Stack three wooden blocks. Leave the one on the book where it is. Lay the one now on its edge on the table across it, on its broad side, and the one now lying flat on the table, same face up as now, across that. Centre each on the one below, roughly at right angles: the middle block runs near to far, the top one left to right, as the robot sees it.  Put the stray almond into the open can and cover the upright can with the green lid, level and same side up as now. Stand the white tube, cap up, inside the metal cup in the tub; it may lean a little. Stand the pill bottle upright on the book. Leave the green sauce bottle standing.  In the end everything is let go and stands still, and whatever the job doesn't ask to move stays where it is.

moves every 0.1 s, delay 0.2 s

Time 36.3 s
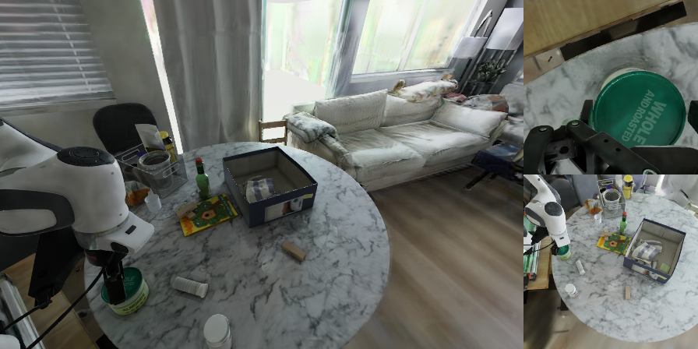C536 R417630313483598487443501582089e359476286

R520479493501504498500
R533473488502507496500
R554472480503511494500
R568472474503513493500
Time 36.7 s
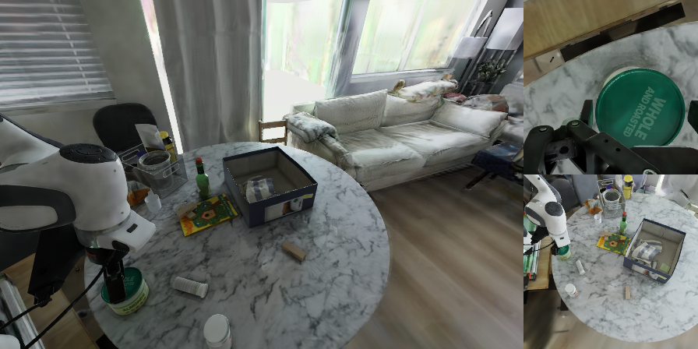C536 R419627312482598487445501584089e358476285

R577475471503515493494
R581478470503516494494
R582482471503516495493
R584485472503516495500
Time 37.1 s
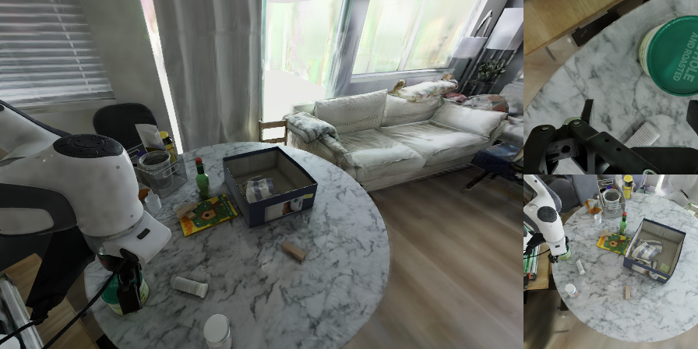C536 R435620306488599492456502590087e358476285

R584487473502517495500
R584488474502518495500
R573496479501516495500
R563504483500513496500
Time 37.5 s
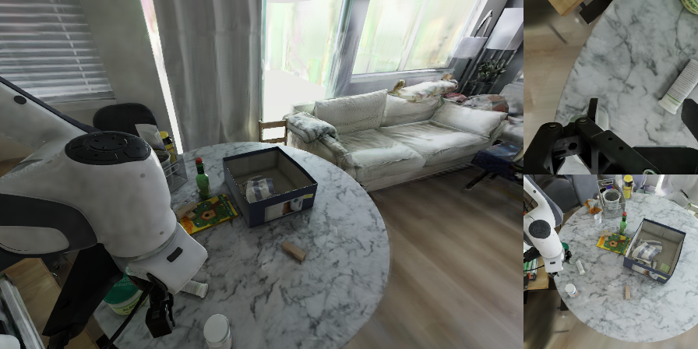C536 R461613296495600498474501597079e370476283

R543516490500509497500
R529525495499506498500
R518525498499503498500
R512521500
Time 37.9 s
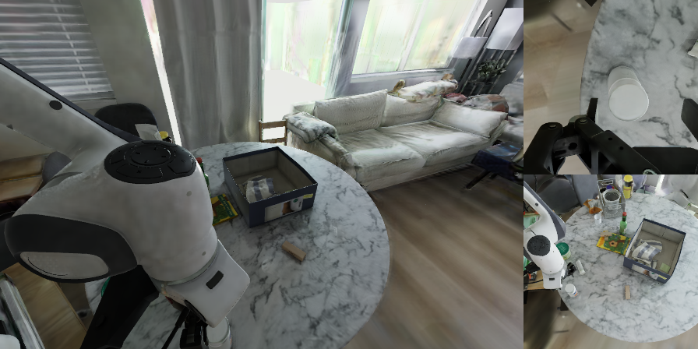C536 R477613290498600500486500599079e382478281

R509512500
R508505499
R507500499
R507499499499501498500
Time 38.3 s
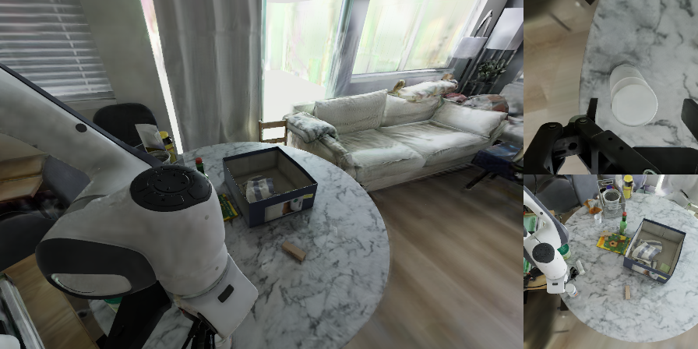C536 R479619290498600500487500599079e388480281

R507499499499501498500
R506499499
R505500499
R503501500
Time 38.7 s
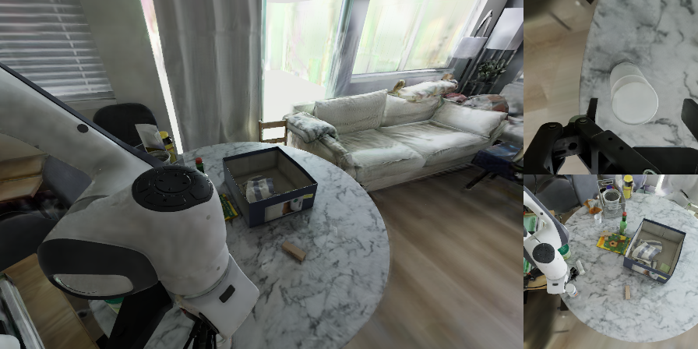C536 R479619290498600500487500599079e388480281

R502501501
R501501502
R500501502
hold
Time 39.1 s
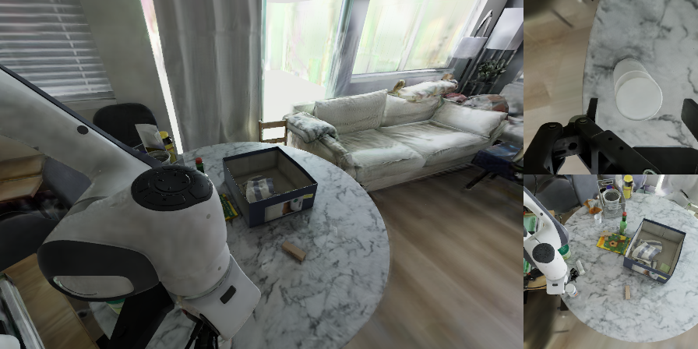C536 R480619289499600499488501599079e389480281

hold
hold
hold
R500502500
